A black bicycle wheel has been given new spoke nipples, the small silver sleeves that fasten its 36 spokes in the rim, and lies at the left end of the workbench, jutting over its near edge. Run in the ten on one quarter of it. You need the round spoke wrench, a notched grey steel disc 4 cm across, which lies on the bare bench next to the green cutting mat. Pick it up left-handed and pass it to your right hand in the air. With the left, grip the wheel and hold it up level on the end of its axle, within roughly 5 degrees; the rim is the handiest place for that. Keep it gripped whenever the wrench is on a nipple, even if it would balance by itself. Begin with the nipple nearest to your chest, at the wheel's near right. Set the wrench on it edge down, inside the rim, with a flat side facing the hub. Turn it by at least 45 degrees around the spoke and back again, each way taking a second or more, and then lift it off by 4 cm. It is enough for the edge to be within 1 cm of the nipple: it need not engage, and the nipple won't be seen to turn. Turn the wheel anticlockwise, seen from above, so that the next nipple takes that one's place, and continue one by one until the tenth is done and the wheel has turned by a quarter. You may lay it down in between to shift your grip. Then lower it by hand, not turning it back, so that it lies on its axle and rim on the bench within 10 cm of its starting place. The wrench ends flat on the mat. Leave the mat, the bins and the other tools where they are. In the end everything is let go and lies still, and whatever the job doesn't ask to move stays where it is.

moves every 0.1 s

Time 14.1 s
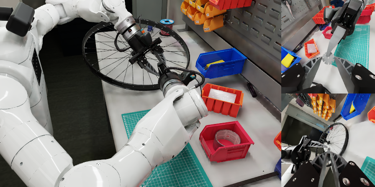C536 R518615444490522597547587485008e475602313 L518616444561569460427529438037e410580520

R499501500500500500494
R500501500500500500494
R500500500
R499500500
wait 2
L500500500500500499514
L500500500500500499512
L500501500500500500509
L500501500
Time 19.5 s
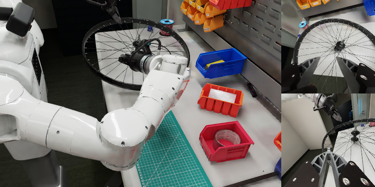C536 R479615472441524577580533550008e489596344 L471604547543586529523520405047e373524487

R490501508502495495493 L490502523500493502500e513492495
R491502507502495495493 L492503522500493501500e516491494
R487503509503492492493 L488504529500492503500
R483504512503491491493 L485505536500491503500
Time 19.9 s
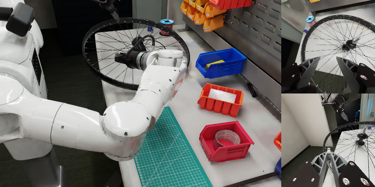C536 R474615476437527573577524559008e489596350 L467604558537587533533521408047e378522486

R490503508501495495493 L491503523500494502500
R490504507501495495493 L490505523500494502500e517496499
R487505509502492492493 L489505530500492502500e522496500
R482505511502491491493 L484505537501490503500
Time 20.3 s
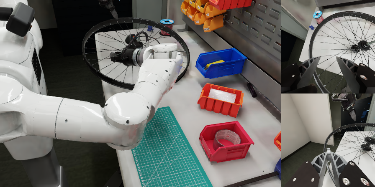C536 R468617480433531567573515567008e489594357 L462606569531588537541522412047e385522488

R490504507501495494493 L490504523500494502500
R490504507501494494493 L490507522500494502500
R489505509502493493493 L490508526500493502500e518503507
R487504509502493493493 L489509528500493502500e520503507
